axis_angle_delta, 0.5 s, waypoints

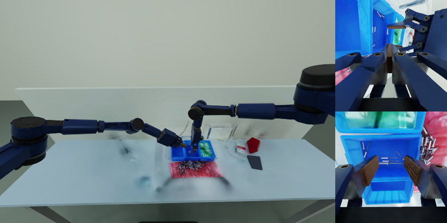R 528 -169 74, 1 0 -100, -100 3 -1, 46. L 499 -101 131, 12 -77 -63, 9 -62 78, 0. Base. Camera 18 1 696, 84 0 -54, 0 -100 0

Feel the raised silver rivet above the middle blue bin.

right position: 0.3 -0.2 -2.6; gripper: 4.1
left position: 0.0 0.0 0.0
base: 0.0 0.0 0.0
